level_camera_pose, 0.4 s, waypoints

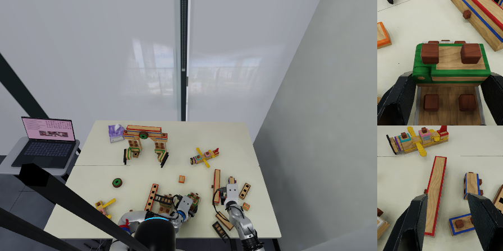R 200 849 369, -2 51 86, 100 0 3, 40. L 34 937 341, 45 53 72, 85 1 -53, 63. Camera 1000, 2 73 68, 100 -2 0
R550712342498551586600500503040 L508734335545553572585501447063

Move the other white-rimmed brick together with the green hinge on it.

R550712342498551586600500503041 L509734335546551573585500447022
